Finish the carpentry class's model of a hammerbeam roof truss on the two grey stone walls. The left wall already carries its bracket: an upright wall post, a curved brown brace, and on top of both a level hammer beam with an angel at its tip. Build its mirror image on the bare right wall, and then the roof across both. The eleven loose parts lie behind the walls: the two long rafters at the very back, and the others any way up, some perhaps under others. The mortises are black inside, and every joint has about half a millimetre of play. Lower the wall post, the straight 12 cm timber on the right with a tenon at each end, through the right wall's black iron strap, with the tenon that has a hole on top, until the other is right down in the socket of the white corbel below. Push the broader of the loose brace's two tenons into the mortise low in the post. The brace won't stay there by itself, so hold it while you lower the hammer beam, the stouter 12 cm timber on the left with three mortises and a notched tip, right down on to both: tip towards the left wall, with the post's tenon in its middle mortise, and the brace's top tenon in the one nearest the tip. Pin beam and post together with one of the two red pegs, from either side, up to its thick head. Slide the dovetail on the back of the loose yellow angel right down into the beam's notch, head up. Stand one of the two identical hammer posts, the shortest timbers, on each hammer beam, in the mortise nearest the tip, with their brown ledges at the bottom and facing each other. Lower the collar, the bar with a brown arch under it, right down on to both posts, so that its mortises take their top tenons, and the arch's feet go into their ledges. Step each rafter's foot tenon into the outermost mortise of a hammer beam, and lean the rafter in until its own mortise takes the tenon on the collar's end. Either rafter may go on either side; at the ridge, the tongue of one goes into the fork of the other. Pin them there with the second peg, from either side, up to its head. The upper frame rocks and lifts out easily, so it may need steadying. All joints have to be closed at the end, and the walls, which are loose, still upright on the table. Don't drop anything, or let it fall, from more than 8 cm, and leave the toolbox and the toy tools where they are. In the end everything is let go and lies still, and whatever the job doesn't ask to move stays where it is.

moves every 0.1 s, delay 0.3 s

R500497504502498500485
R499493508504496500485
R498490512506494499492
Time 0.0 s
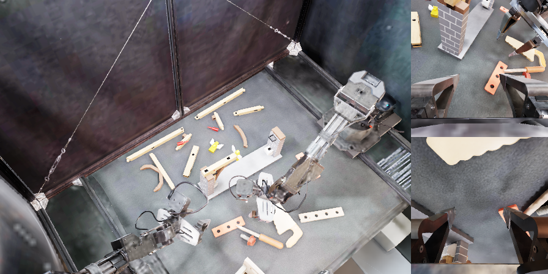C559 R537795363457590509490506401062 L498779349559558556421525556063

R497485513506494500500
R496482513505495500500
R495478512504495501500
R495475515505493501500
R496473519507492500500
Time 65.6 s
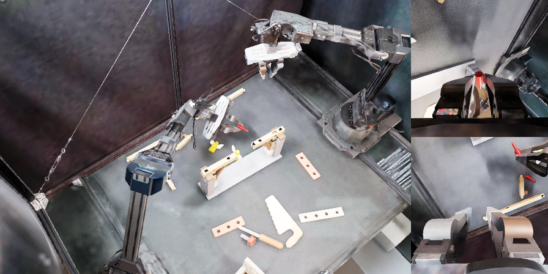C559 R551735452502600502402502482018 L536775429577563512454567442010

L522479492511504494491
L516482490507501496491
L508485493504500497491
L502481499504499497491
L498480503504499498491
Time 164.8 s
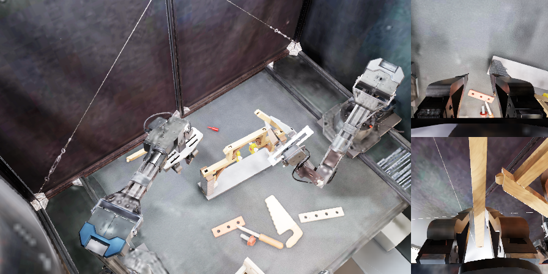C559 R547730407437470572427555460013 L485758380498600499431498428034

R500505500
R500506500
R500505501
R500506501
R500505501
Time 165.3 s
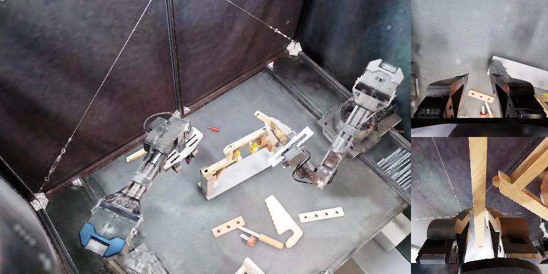C559 R548732406437470572427555459013 L485758380498600499431498428034

R500506500
R500506500
R500506500
R500500500
R500500500
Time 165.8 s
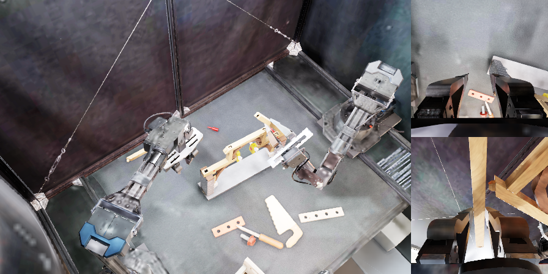C559 R548733406437469571427555459013 L485758380498600499431498428034

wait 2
R500500501
hold
R500499501
R500498502
R499499501
R498500501500500498490
R497501500501500497490
R497501500501501497490
R497501500501501497490
R497502500501501497490
R496502500502501497490
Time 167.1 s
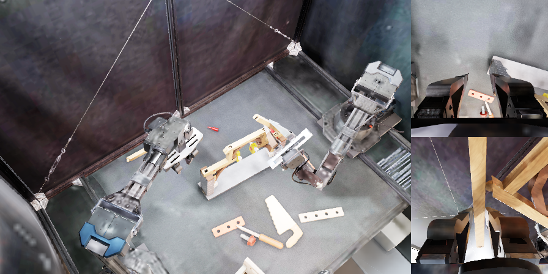C559 R547734406436470571429557459013 L485758380498600499431498428034

R496503499502501497490
R495503499502501496490
R495503500502501496490
R495504500502501497490
R496503500502501497490
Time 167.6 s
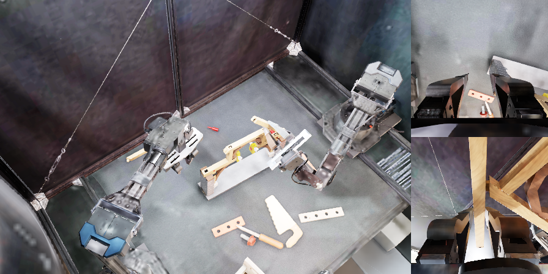C559 R546735405435471570431560460013 L485758380498600499431498428034

R496504499502501497490
R495504499502501496490
R495505499503501496490
R495506499503500495490
R500500500500500500490
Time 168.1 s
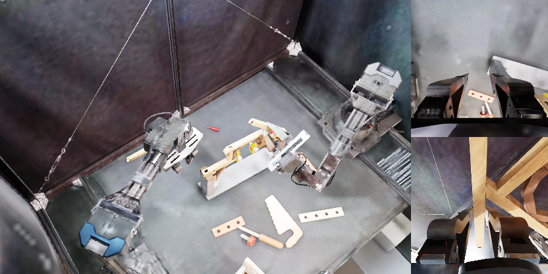C559 R545735405434472570433564462013 L485758380498600499431498428034

R500500500
hold
hold
hold
R499501500500500499514
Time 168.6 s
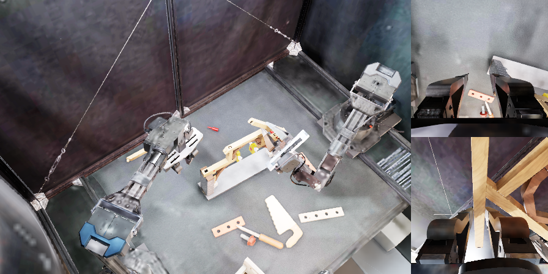C559 R545735405434472570433565463013 L485758380498600499431498428034

R499501500500500499513
R499500500501500500510
hold
hold
hold
R504501496 L499503506500507499500
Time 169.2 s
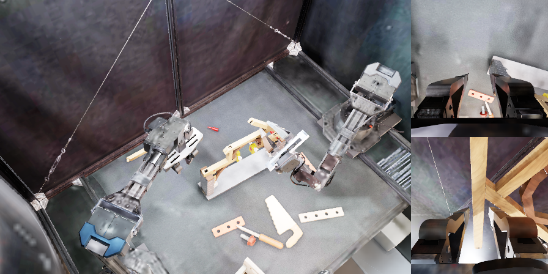C559 R545736405434473570434565463024 L485758380498600499431498428034

R508503492 L497508511499515499500
R514504487 L495513519499523498500
R517505483499500500500 L495516525499528497500
R521501491497504502500 L493519532500534496500
R523496500496507503500 L491521537501538495500
